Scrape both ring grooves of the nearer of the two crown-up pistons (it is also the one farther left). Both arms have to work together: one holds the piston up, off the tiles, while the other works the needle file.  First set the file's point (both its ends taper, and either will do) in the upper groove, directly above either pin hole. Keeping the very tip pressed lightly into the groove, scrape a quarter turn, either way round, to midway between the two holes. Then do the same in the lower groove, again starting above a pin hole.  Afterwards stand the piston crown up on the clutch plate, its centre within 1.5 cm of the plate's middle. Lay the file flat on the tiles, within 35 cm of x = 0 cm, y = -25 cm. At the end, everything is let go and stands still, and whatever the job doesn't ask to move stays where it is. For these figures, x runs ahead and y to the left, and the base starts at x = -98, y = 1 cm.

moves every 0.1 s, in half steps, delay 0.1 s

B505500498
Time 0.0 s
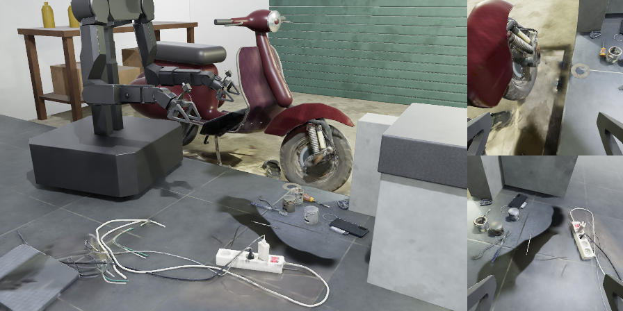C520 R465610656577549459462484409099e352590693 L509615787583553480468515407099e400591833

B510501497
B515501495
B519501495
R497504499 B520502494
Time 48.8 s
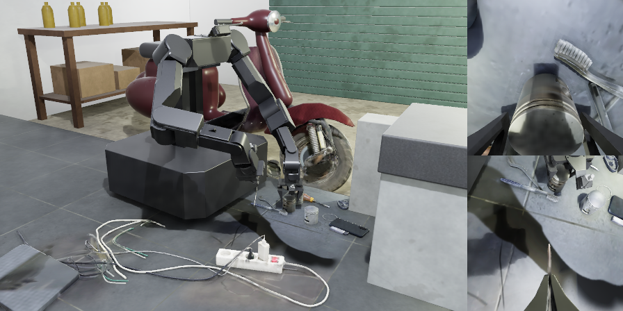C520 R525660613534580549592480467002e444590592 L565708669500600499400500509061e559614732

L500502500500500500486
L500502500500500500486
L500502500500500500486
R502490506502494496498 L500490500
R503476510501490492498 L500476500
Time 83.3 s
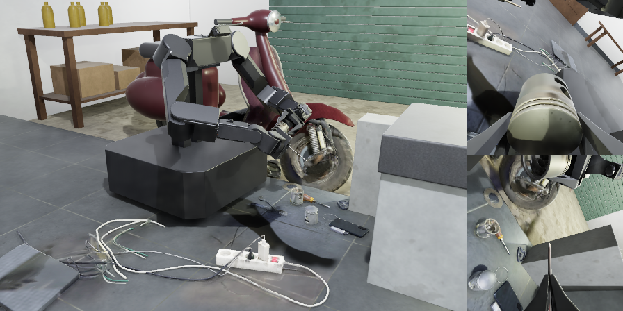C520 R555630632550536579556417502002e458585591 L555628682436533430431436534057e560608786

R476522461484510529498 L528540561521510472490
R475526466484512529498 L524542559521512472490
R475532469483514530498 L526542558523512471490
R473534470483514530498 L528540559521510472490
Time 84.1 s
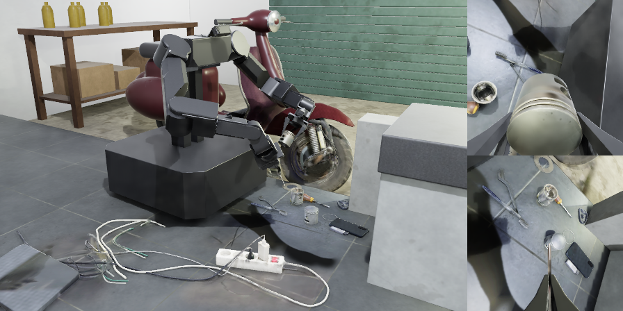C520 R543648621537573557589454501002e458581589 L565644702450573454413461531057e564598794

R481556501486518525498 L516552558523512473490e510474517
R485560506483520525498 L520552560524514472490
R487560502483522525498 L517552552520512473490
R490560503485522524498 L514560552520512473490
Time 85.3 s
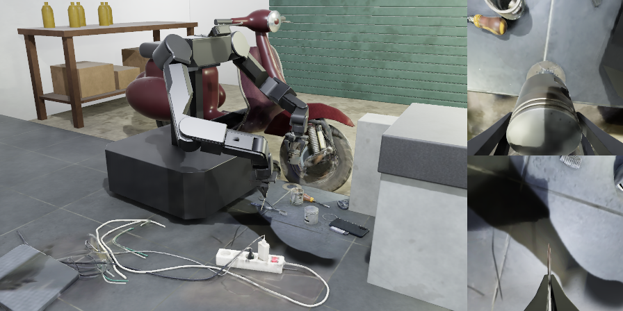C520 R534681624511598516596493473002e464603604 L578674724492599490409497542057e562599796

R504542502488520511498 L485584534512504493490
R506546508487520512498 L481584531512502499490
R506544505486520511498 L483576525510502500490
R507540510489518508498 L485568526510502500490
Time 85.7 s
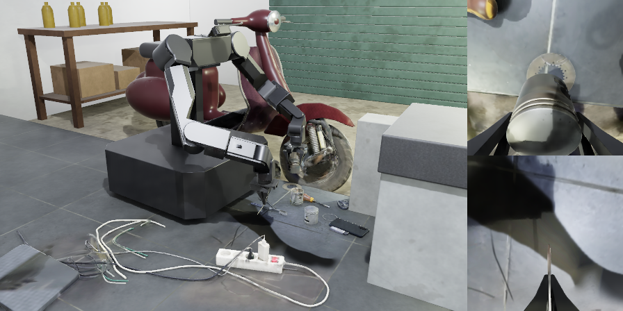C520 R534689625504600503593498462002e467609611 L579687727499600495410501544057e560603793

R504524502492512506498 L485548524508500501490
R501524494497508502498 L487536520
R502524489 L489530516
R498526487 L488530514
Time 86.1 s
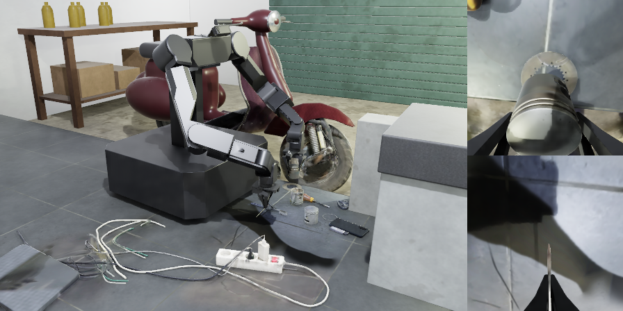C520 R535695627501600500590499456002e470612615 L578694728500600497410501544057e559606791

R499522488 L488528514
R503516490 L488526514
R506512488 L491522514
R505514486 L490522513
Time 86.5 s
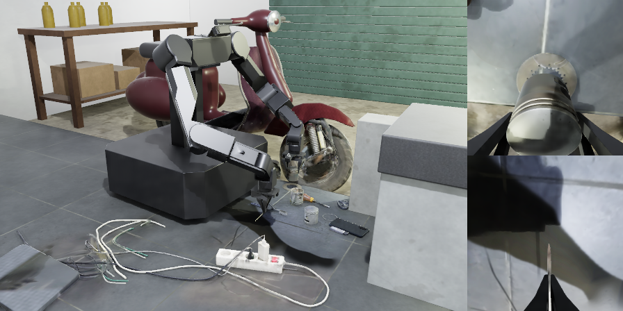C520 R534699628501600501590500455002e471613616 L577697729499600498410500544057e559607789

R505514486 L492522513
R506508485 L491518512
R508500484 L493514510
R511494484 L494510509
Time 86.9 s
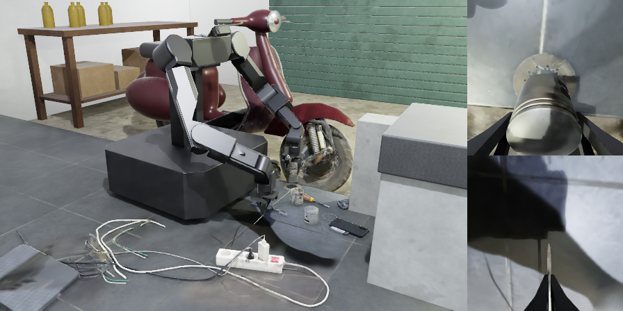C520 R533702628500600501589500455002e472613617 L577699729499600498410500544057e559607789

R512492483 L493510510
R512492483 L494510509
R512492483 L494510509
R509494486 L493508508
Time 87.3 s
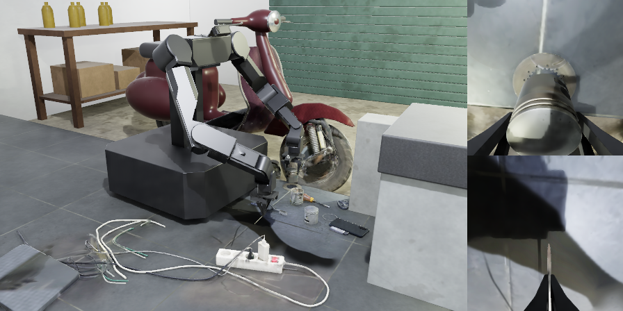C520 R534702628500600500590500455002e473613617 L577699729499600499410500544057e559607789

R506498491 L494506505
R501500494 L495506504
R500502497 L497504502
R500502497 L497504502
L498504501
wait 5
R499518498 L502510503
R499532498 L504518505
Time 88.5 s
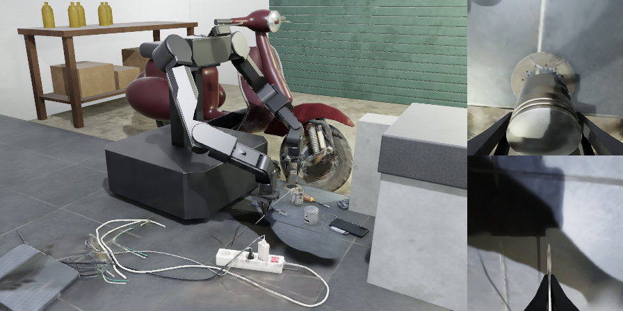C520 R535702626501600499589498455002e474612617 L577700730499600499411499545057e559607788

R495544504 L504524505
R498544511502498503498 L504524502
R497540510 L506520501
R497524502 L509510498
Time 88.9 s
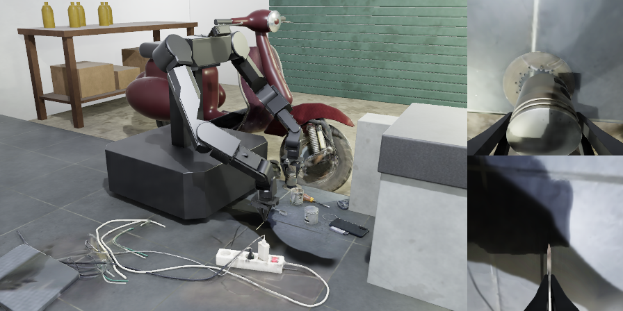C520 R535709626502600500589498455002e478612619 L576704731498600500411498545057e558608787

R496520501 L512506496
R500520503 L514504492
R500520507 L513504490
R503514508 L514500489
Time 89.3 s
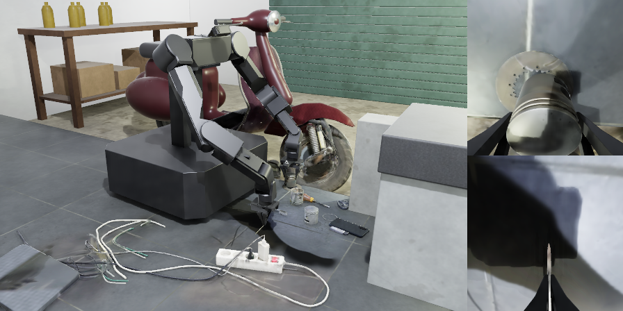C520 R534713625501600500589499455002e481612621 L575707732497600500411498545057e558609786

R500514507 L514500492
R501516504 L514502492
R500512507 L513500490
R500510507 L513500490
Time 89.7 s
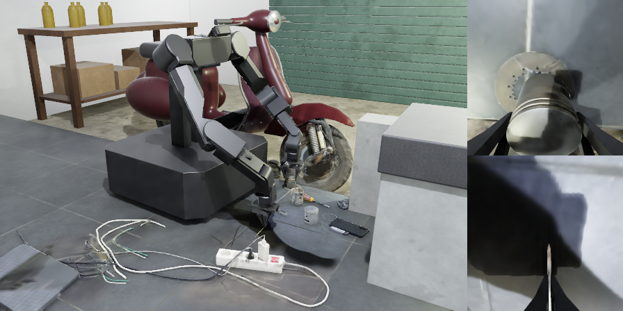C520 R534715625501600500589499455002e483611623 L576708732498600500410498545057e558609786

R502508506 L511500492
R502508506 L510502493
R502506506 L510502493
R503504508 L508502494
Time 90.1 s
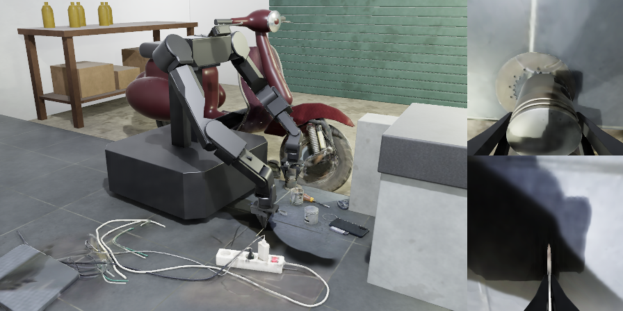C520 R534716625501600500589499455002e484611624 L576708732498600500411498545057e558609785

R502504506 L506502495
R503504508 L506502495
R503502508 L506502495
R505502506 L503502498
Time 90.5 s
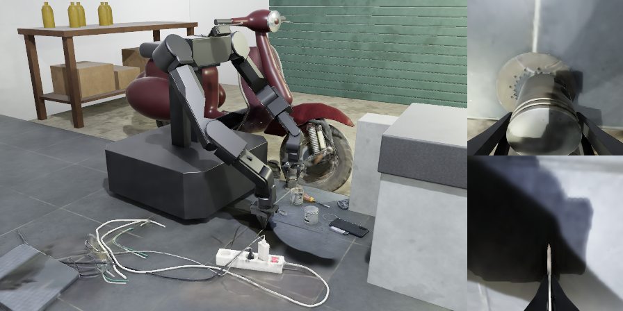C520 R534716626500600500589499455002e485611624 L577708731498600500410499544057e559609785

R502502503
hold
hold
hold
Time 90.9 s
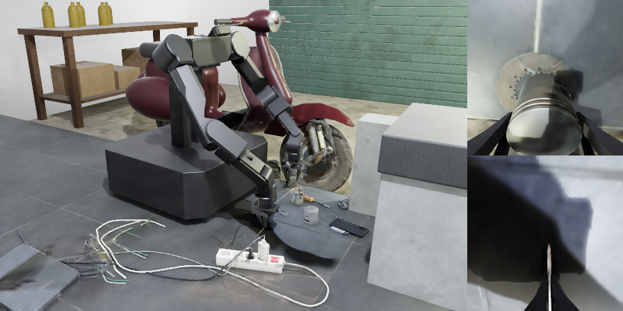C520 R534716626501600500590499455002e485611624 L577708731498600500410499544057e559609785

R500502500500500500523 L502502499499500498524
R500502500500500500523 L500502497499500498524
R500502500500500500519 L497502500500500500519
L498502501
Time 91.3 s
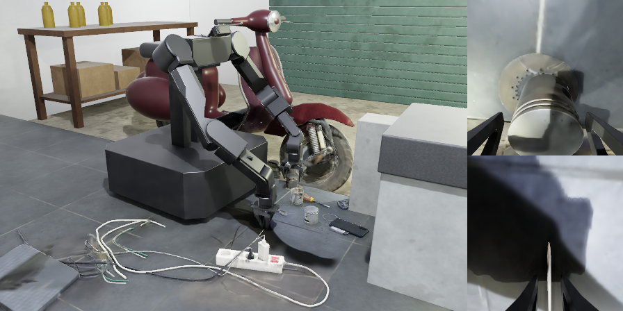C520 R534716626501600500590499455022e485611624 L577708731499600499410500544078e559610785

hold
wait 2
R500494500 L500492500
R500486500 L498486501
R501468502 L501468502
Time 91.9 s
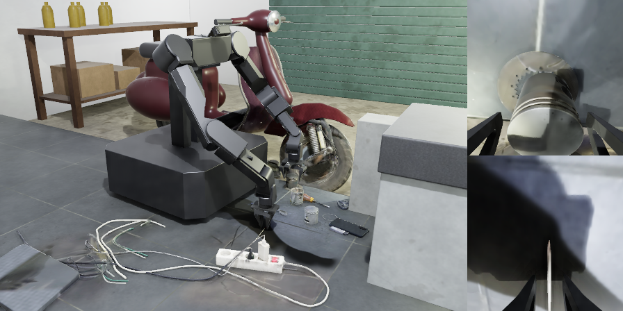C520 R535716626500600498590499456024e484611624 L577708731499600500410499544079e559609785

R497458500 L500452497
R489442488 L508430504
R481434494 L505422514
R482418493505500496500 L502408509
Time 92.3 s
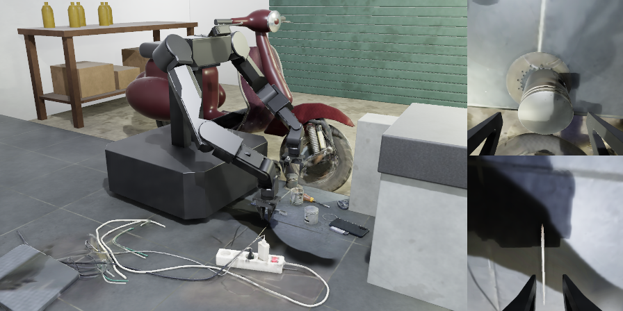C520 R535705625499600497590500456024e478611618 L577698730499600500410499544079e560607789

R484406485505500496500 L501400504
R482412476504500495500 L504404502
R478422474504502495500 L504414505
R480460487 L501450504
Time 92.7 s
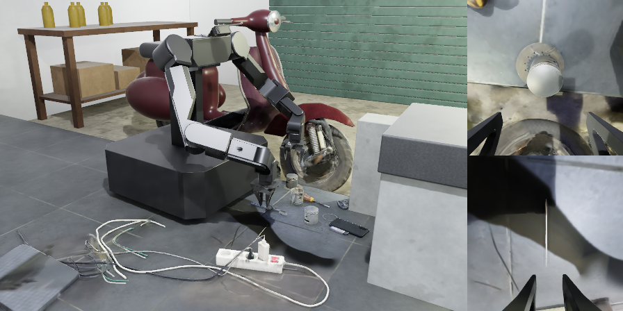C520 R532687621499600499590500457024e467611612 L577680730498600500410498544079e561601796

R486492495 L501480504
R489508506 L499498506
R488508507 L500498507
R488508504 L500498507
R486508505 L500498507
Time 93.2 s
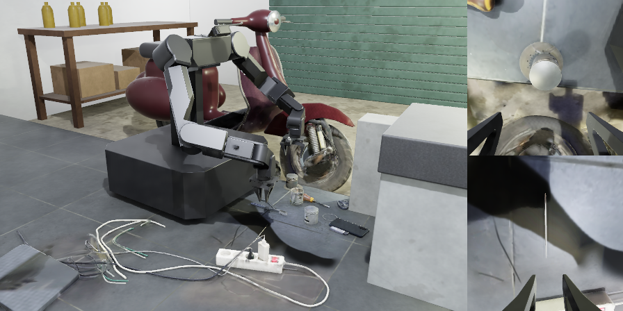C520 R532683620501600499590499456024e464610610 L577676730499600499411499545079e561598798

R490506500 L500500507
R493504498 L502502509
R496502495 L501502504
hold
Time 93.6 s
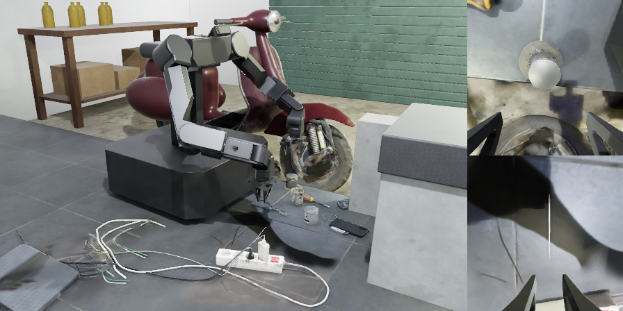C520 R530684620500600500590500456024e463611610 L577676731499600499410500545079e561598798

hold
hold
hold
hold
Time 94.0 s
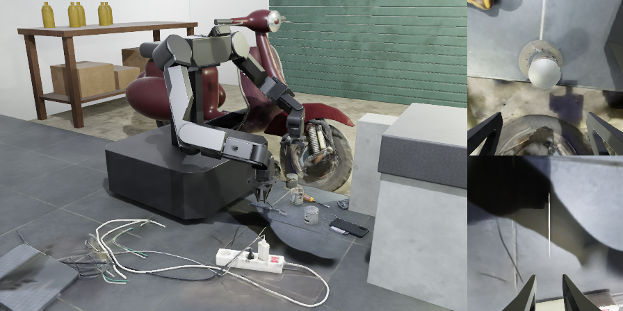C520 R530684620500600500590500456024e463611610 L577676731499600499410500545079e561598798

hold
hold
hold
hold
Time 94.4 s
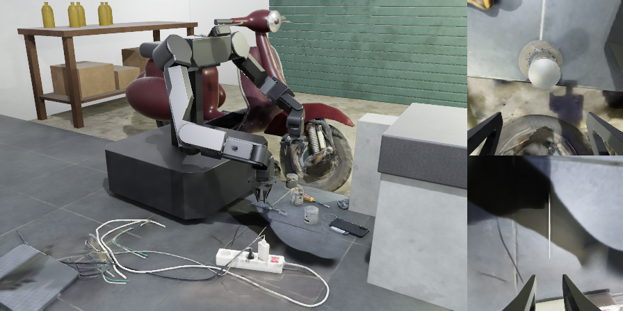C520 R530684620500600500590500456024e463611610 L577676731499600499410500545079e561598798

hold
hold
hold
hold
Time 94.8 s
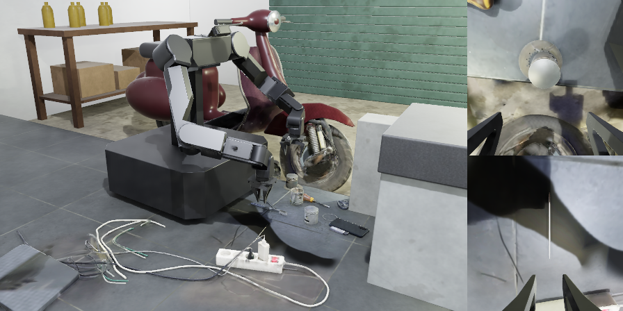C520 R530684620500600500590500456024e463611610 L577676731499600499410500545079e561598798

done
